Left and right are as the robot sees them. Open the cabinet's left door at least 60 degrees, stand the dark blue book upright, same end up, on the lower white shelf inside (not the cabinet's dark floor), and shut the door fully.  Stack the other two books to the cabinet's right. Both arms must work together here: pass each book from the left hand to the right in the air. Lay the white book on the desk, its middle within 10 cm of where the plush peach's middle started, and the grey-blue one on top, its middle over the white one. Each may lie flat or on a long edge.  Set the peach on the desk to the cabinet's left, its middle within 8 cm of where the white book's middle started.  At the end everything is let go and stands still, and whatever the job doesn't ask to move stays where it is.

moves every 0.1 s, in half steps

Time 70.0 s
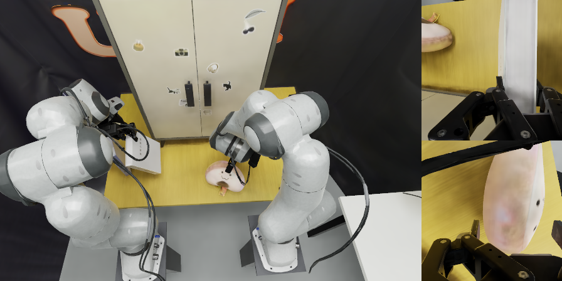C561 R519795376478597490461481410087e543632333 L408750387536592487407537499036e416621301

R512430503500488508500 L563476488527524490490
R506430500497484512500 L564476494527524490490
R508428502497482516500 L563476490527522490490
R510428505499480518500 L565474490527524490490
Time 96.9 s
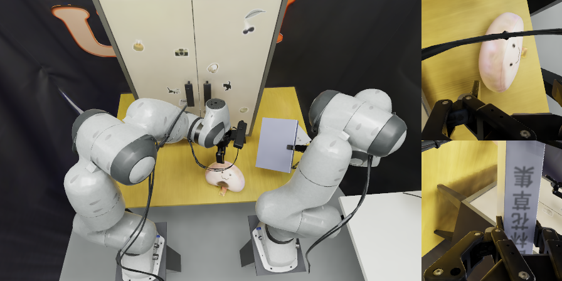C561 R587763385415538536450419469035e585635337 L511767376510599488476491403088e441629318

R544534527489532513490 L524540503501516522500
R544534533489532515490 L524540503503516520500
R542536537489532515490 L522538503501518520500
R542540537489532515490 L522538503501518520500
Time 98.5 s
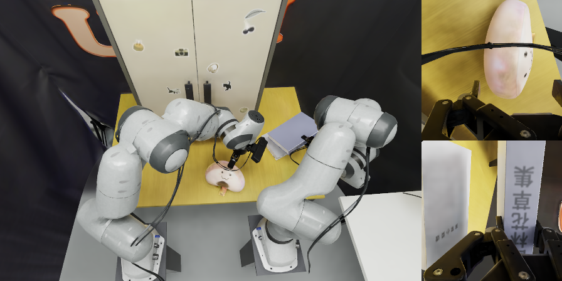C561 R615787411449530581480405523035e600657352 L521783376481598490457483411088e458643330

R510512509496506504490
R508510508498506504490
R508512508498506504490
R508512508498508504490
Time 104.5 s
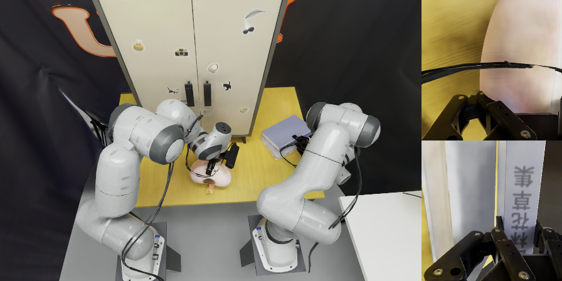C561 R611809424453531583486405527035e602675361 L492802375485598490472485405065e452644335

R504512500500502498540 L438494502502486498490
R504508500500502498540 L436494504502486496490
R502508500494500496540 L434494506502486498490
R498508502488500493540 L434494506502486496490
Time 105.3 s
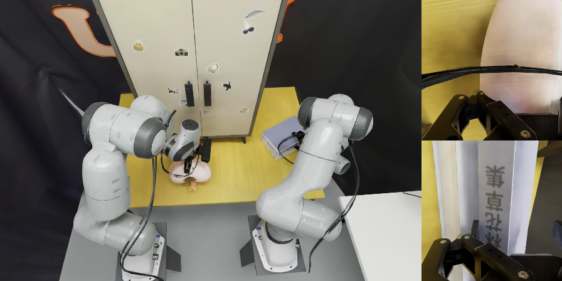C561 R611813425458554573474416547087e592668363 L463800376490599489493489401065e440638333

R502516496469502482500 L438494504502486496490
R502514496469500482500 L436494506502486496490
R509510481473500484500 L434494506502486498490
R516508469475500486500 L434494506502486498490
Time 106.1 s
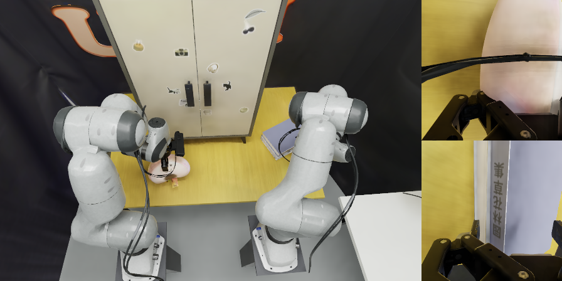C561 R618809415469576557463435566087e583657360 L435798379496599490514491401064e427635332

R510446469 L438496506502486496490
R512448467 L434494506502486496490
R512460473 L434494506502484498490
R505470480 L438494506502486498490
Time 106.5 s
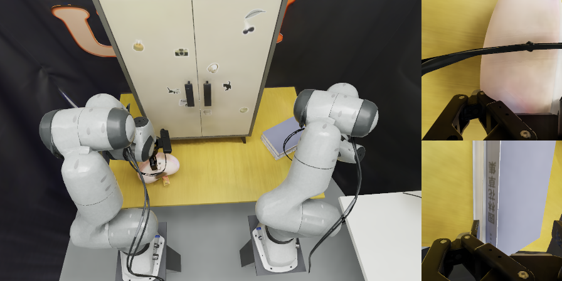C561 R620800410469576557463435566087e583649354 L421797380499600491525492404064e420634331

R499490490 L438496506502486498490
R498496496 L433496508502484496490
L433496514502482496490
L437496518500482498490
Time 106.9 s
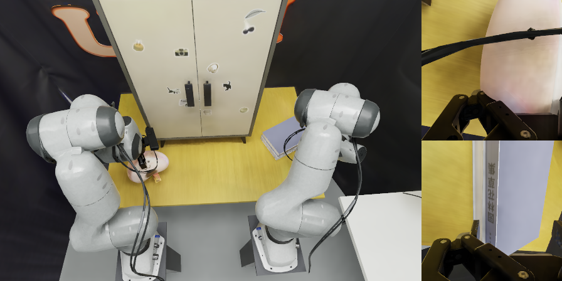C561 R620799409468576557463435566087e583648353 L406796381501600493537493408064e413634330

L441502523498480498490e483510511
L442506529498476498490
L444510535498472498490
L444510539498470500490
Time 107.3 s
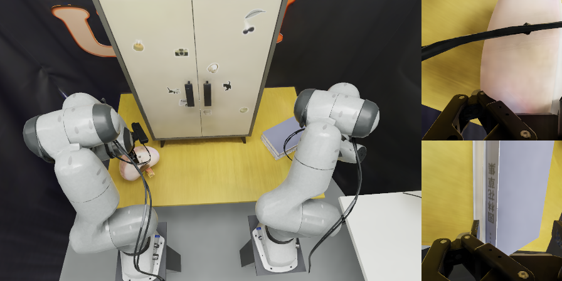C561 R620799409469576556462435567087e582648353 L394797387504600493555492417064e409637333

L449512545496468500490
L455514549494468500490
L463518556494466498490
L463518558494464500490
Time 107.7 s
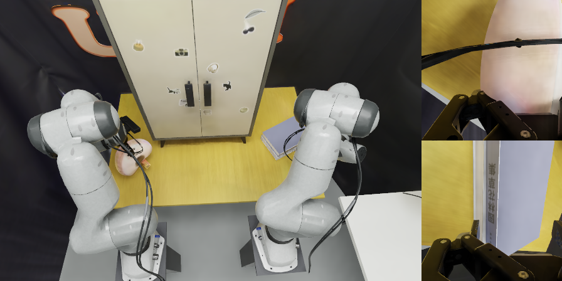C561 R620799409469576556462435567087e582648353 L384800397506599491574489434064e406643339

L464518558494466500490
L466516560494466500490
L480512565492472500490
L494510568492478500490
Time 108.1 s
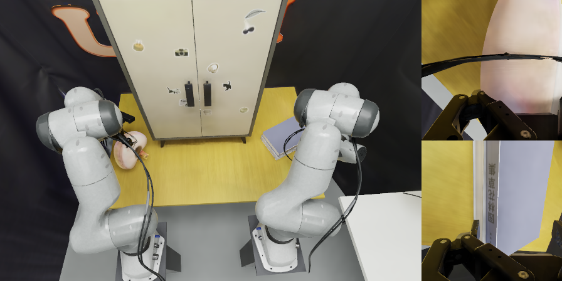C561 R620799409469576556462435567087e582648353 L379803409509599488587486453064e405651346

L514502571492488502490
L524498568492496500490
L529504560490500499490
L527512558492500500490
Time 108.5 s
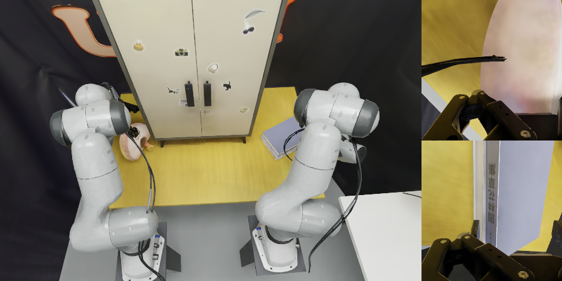C561 R620799409469576556462435567087e582648353 L384804422510598483588483456064e407659352

L519534543
L514546529496502500490e514552531
L505546512e511542523
L502534508
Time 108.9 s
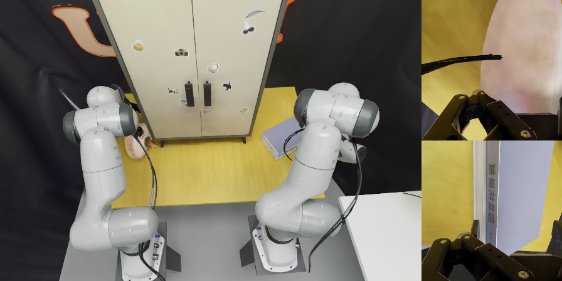C561 R620799409469576556462435567087e582648353 L387812427510598480588482456064e409668358

L500512504500500500524
L500506502500498502524
L500506502500498502524
L500502504500500500516
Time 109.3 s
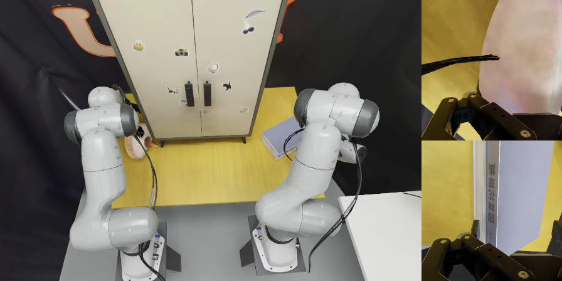C561 R620799409469576556462435567087e582648353 L387813427510598480588482457084e409669358

L500500504500500500508
L500500502
L500490504
L498478506
L496456508
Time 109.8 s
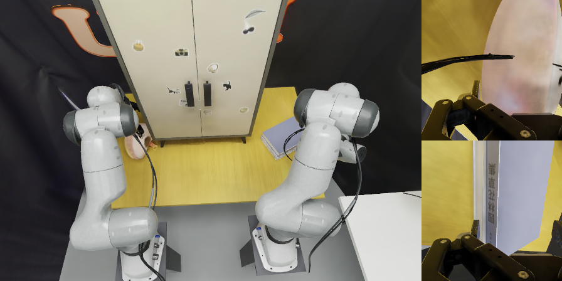C561 R620799409469576556462435567087e582648353 L386810428510598481588482457088e409667357

L495444510
L495440510
L495442510
L495442510
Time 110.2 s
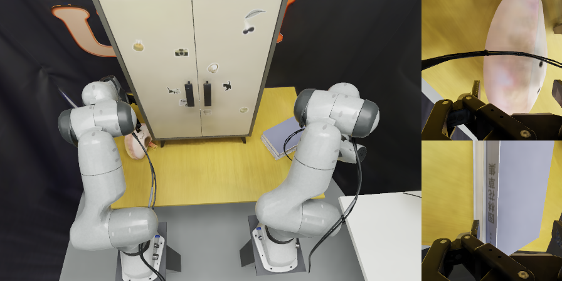C561 R620799409469576556462435567087e582648353 L385798431510598481588482457088e410661354

L495440512
L495440512
L495448510
L498466504
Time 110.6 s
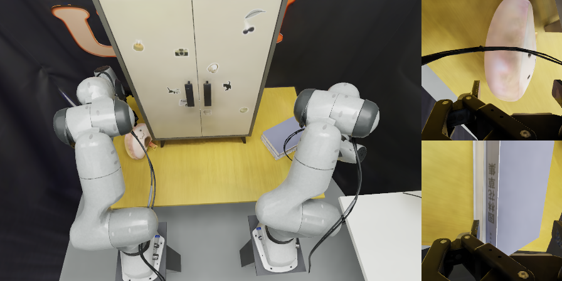C561 R620799409469576556462435567087e582648353 L384786433510598480588482457088e410656351

L498474504
L498476506
L498472506
L498476504
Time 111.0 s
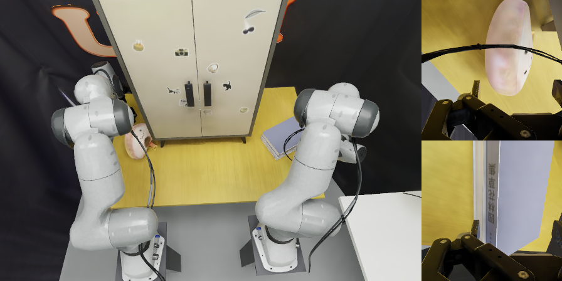C561 R620799409469576556462435567087e582648353 L383781434510598480588482457088e410655350

L500486502
L500488502
L500486502
L498482502
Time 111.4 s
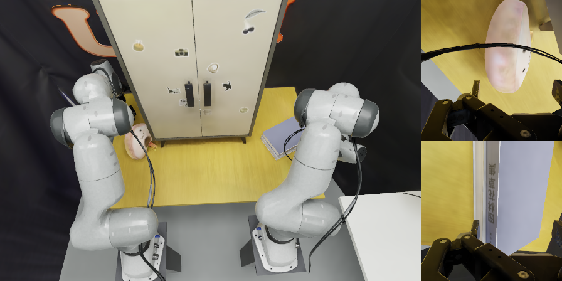C561 R620799409469576556462435567087e582648353 L383778435510598480588482457088e410654350

L498484502
L500492502
hold
hold
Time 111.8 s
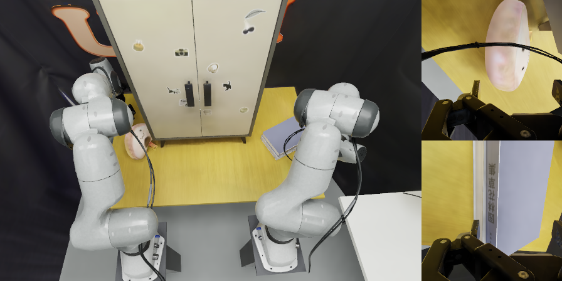C561 R620799409469576556462435567087e582648353 L383776435510598480588482457088e410653349

hold
hold
hold
hold
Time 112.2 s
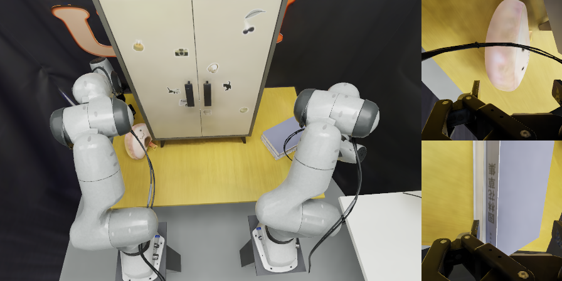C561 R620799409469576556462435567087e582648353 L383777435510598480588482457088e411653349

hold
hold
hold
hold
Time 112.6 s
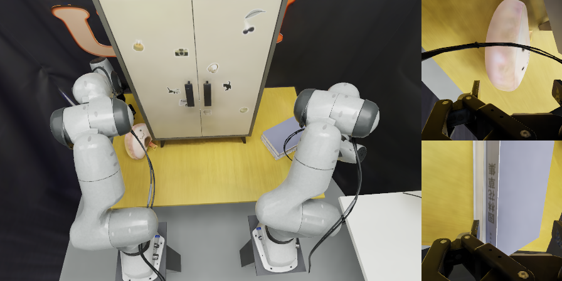C561 R620799409469576556462435567087e582648353 L383777435510598480588482457088e411653349

hold
hold
hold
hold
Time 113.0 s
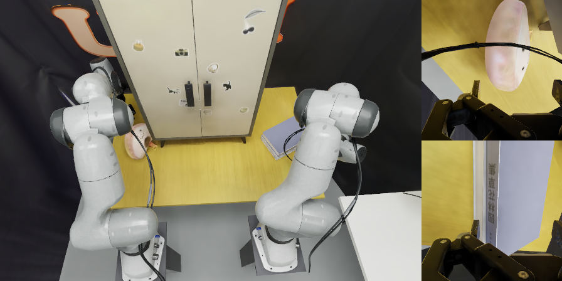C561 R620799409469576556462435567087e582648353 L383776435510598480588482457088e411653349

done
